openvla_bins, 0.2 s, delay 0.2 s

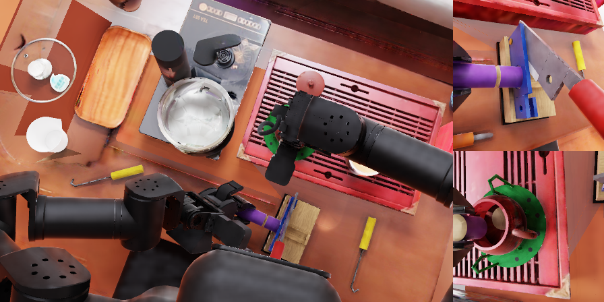R 155 -68 1135, 9 -7 99, -93 -36 6, 29. L 44 141 1186, 64 12 76, -38 91 17, 29. Camera 1252, 0 -16 -99

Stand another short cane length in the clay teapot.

134 132 132 128 128 128 44 128 128 128 128 128 128 0
